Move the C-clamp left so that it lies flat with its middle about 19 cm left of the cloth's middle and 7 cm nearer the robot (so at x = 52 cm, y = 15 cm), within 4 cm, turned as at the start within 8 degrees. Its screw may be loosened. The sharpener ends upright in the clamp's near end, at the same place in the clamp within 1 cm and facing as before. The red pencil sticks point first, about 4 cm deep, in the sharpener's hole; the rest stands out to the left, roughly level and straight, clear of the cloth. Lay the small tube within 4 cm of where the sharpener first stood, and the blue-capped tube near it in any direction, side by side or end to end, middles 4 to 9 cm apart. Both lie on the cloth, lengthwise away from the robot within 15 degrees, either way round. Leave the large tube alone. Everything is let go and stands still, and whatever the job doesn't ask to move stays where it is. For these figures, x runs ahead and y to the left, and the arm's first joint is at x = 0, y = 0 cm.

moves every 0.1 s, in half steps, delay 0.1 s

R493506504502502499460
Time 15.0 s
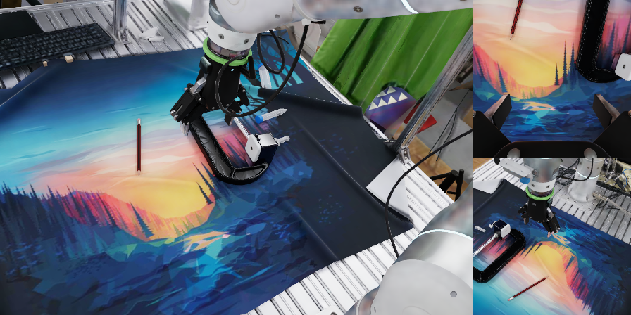C545 R520659421499600498415499448097e585508333

R484514508504506498460
R464532514502512499460
R450548516499516498460
R432562526499520498469
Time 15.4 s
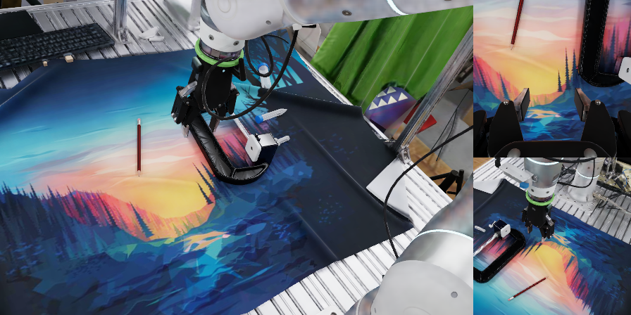C545 R516662424500600500411500455057e581509337

R419572535499524498473
R418580537499524498491
R420584536499524498500
R430582531499522498500
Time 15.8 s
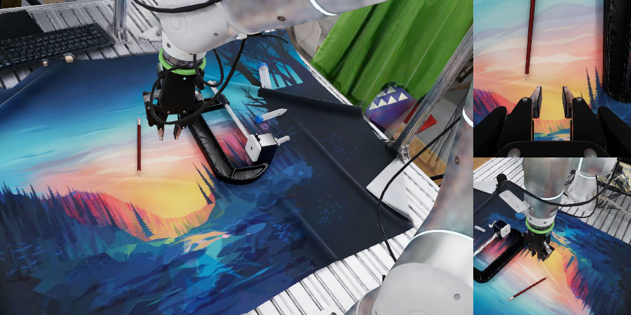C545 R500675430500600500404500472028e565515349

R440580528500518500500
R455580523500514500500
R470580515499510498500
R486564507
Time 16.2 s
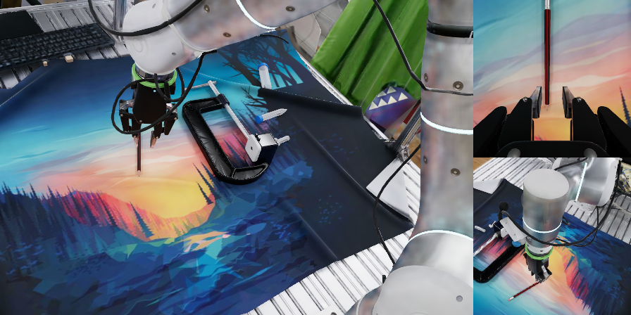C545 R489690435499600501401499485028e552523358

R495546503
R499522503
R501508502
hold
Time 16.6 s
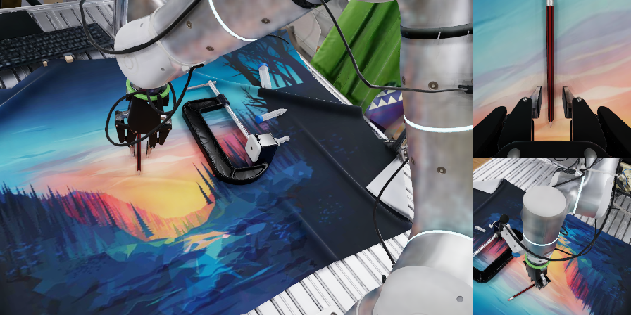C545 R488697436500600500401500486028e546528361

hold
R498502501
R498506501
R498506501
R499506498
R497506499
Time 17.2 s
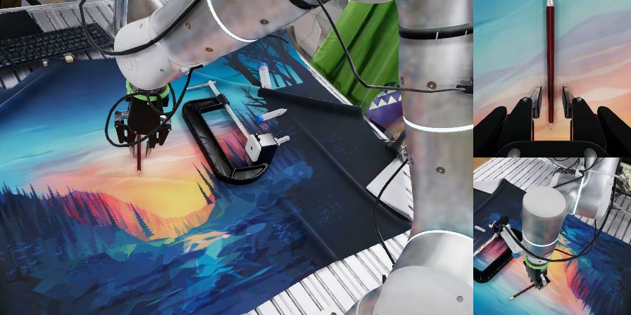C545 R488698436500600500401500486028e546528361

R497504499
R499506498
R498506501
R500506500
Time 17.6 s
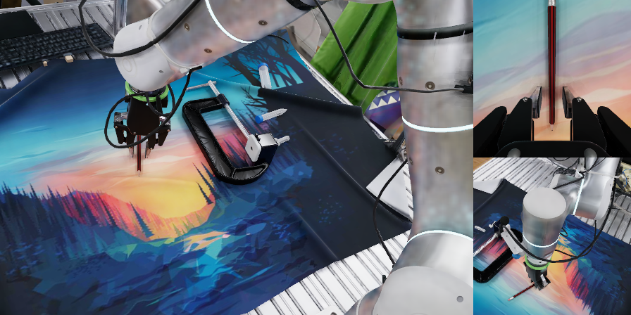C545 R487699436500600500401500486028e545528362

R500506500
R500506500
R500508500
R499508498
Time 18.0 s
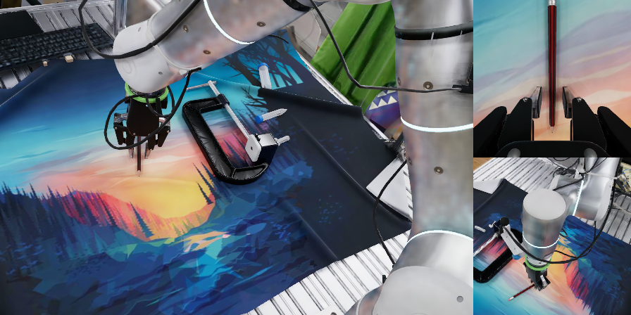C545 R487700436500600500401500486028e545529362

R499508498
R500508500
R500500500
R500500500
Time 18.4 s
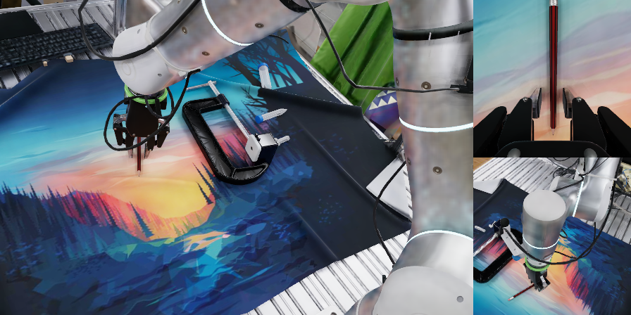C545 R487700437500600500401500486028e544529362

hold
hold
R502502499500500500472
R502502499500500500472
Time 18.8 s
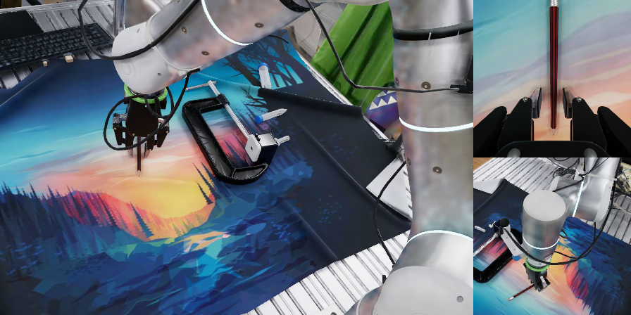C545 R487700437500600500401500486027e544529362

R502502499500500500475
R501502497500500500493
R501502497500500500494
R501502497500500500494
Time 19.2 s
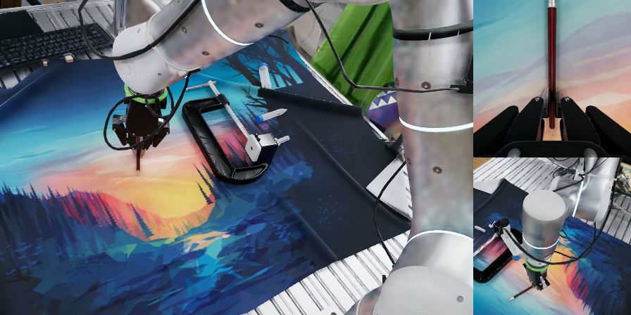C545 R487700437500600501401500486007e545529362

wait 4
R501488497
R501474497497500499494
R502442499499496498494
R496416506501494502494
R504428507502476504494
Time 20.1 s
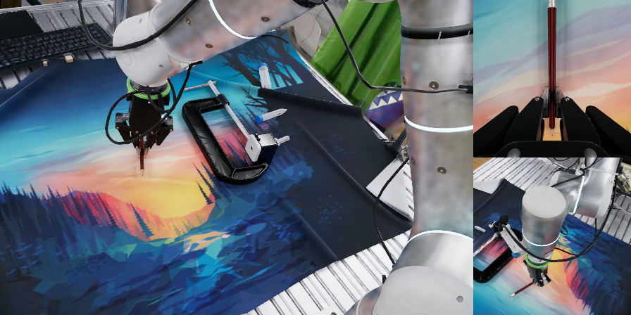C545 R489695435502600499401502485007e547527361

R518452504502460504494
R541480493500444500494
R555496485500430500494
R559500483498428501500
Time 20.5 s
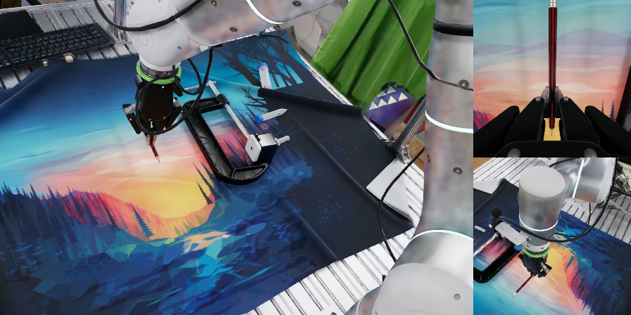C545 R494687436501600500413501450005e556522358

R562500480498428501500
R559500483500428500495
R558500482500428500495
R558500482498428501495
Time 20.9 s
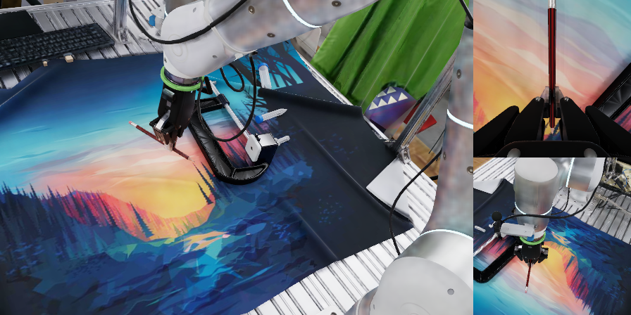C545 R506687434500600500454501411006e565519358

R559500483500428500495
R558498486500428500495
R558500482500428500495
R553500489500440500495
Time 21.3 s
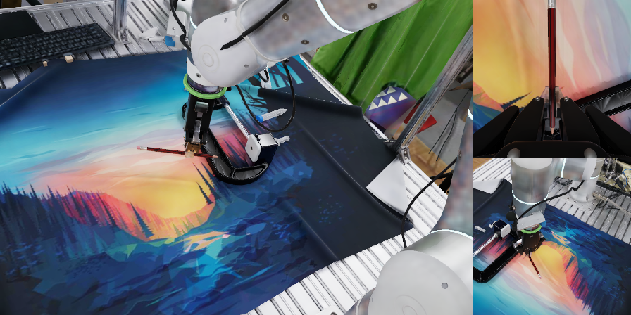C545 R517687432500600501510500401006e573517357

R551500490500448500495
R538498496500468500495
R532498502500486500495
R515496503500492500495
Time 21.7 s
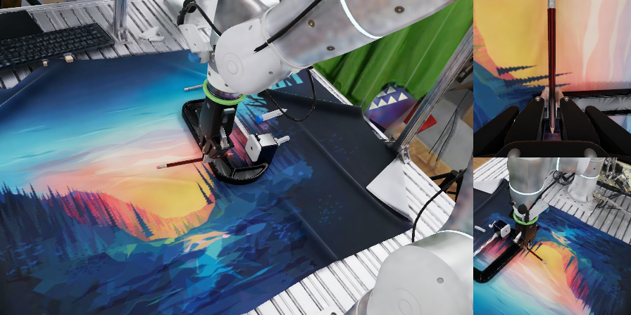C545 R526688431500600500541500409006e578515356

R505496502
R497496499
R496496500
R498496501
R498496501
R498496501
R498496501
R498496501
hold
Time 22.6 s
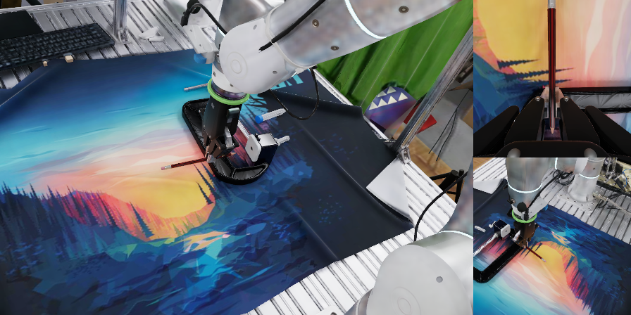C545 R528688431500600500543500410006e579515356

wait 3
R512500505
R523500511
R537500515
R542502517
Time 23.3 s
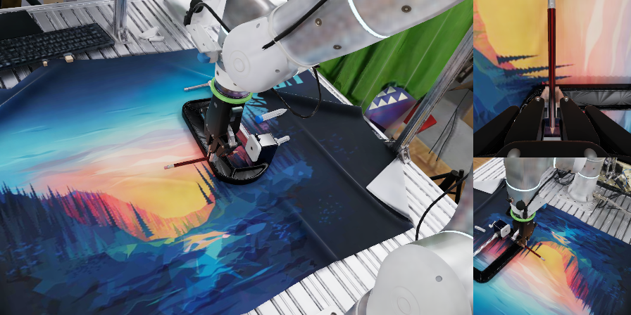C545 R530687432500600500544500410006e580515355

R543502518
R539502518
R531500516
R524500512
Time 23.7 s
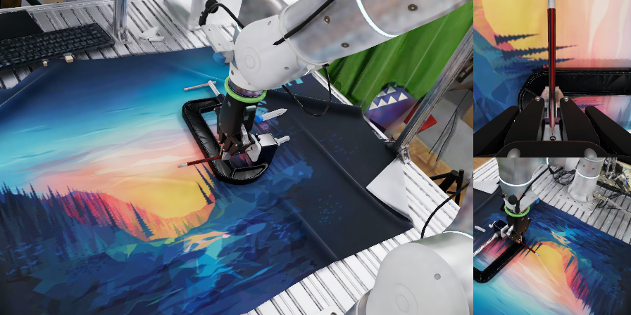C545 R537687435500600500544500410005e582515356

R522500511
R522500511
R524500512
R524500512
